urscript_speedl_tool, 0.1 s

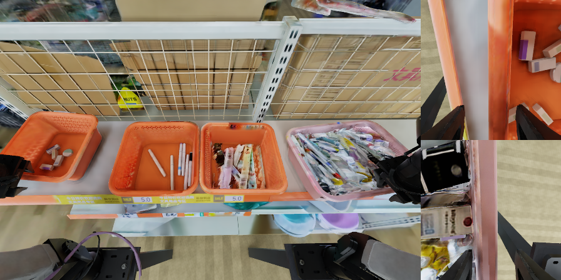R 465 437 118, 24 97 -11, 15 -15 -98, 34. L -529 469 160, -20 96 21, 7 -20 98, 41. Camera 562, 0 85 53, 100 0 0

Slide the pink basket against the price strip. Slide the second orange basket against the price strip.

speedl(in_tool([0.000, -0.003, 0.000, 0.00, 0.00, 0.00]), a=5) # right
rq_move(157) # right
speedl(in_tool([0.003, 0.000, -0.001, 0.00, 0.00, 0.00]), a=5) # left
rq_move(135) # left
